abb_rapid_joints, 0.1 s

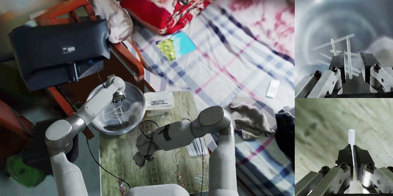R joints 23 77 -98 98 17 -32 -44, 316 6 36, 0 0 -100, 65 76 0, 7. L joints -16 -68 66 -57 -150 33 -62, 654 155 128, 16 5 -99, 27 -96 0, 18. Camera 75 16 1336, 44 -3 -90, -6 -100 0
T_ROB_R: MoveAbsJ [22.8,77.2,-97.9,98.3,17.0,-32.0,-44.1], vmax, fine, tool0;
T_ROB_R: g_MoveTo 7.1;
T_ROB_L: MoveAbsJ [-16.4,-68.2,66.1,-56.8,-150.3,32.5,-62.3], vmax, fine, tool0;
T_ROB_L: g_MoveTo 18.3;

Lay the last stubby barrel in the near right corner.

T_ROB_R: MoveAbsJ [27.0,75.1,-95.1,103.0,17.5,-33.4,-47.6], vmax, fine, tool0;
T_ROB_R: g_MoveTo 0.0;
T_ROB_L: g_MoveTo 19.4;
